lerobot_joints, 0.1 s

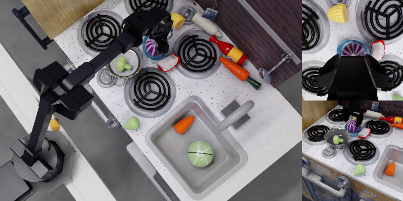R joints 9 32 -12 1 70 13, 406 66 58, -2 1 -100, -9 -100 -1, 55. Camera 191 -192 1027, 11 14 -98, 79 -61 0
{"j1.pos": 8.6, "j2.pos": 32.4, "j3.pos": -11.9, "j4.pos": 1.4, "j5.pos": 69.8, "j6.pos": 12.6, "grip.pos": 99}

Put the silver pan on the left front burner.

{"j1.pos": 9.0, "j2.pos": 31.1, "j3.pos": -12.9, "j4.pos": 1.1, "j5.pos": 72.1, "j6.pos": 12.2, "grip.pos": 100}
